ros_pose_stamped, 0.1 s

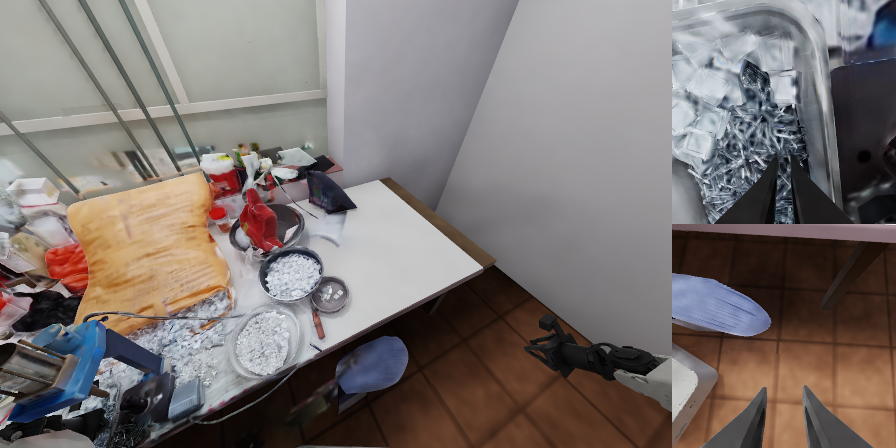R 400 -533 110, 47 27 -84, 50 -86 1, 30. L 197 712 27, 18 7 -98, 33 -94 -1, 11. Base. Camera 159 58 833, 74 2 -67, 2 -100 -1
right_pose: {position: {x: 0.3997, y: -0.5327, z: 0.1103}, orientation: {x: -0.925, y: -0.251, z: -0.275, w: 0.071}}
right_gripper: {position: 0.0297}
left_pose: {position: {x: 0.1971, y: 0.7122, z: 0.0270}, orientation: {x: -0.982, y: -0.165, z: -0.095, w: 0.019}}
left_gripper: {position: 0.0112}
base: {forward: 0.0000, left: 0.0000, turn_left: 0.000}

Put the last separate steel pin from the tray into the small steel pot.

right_pose: {position: {x: 0.3999, y: -0.5329, z: 0.1105}, orientation: {x: -0.925, y: -0.252, z: -0.276, w: 0.070}}
right_gripper: {position: 0.0301}
left_pose: {position: {x: 0.1970, y: 0.7127, z: 0.0271}, orientation: {x: -0.982, y: -0.164, z: -0.096, w: 0.023}}
left_gripper: {position: 0.0000}
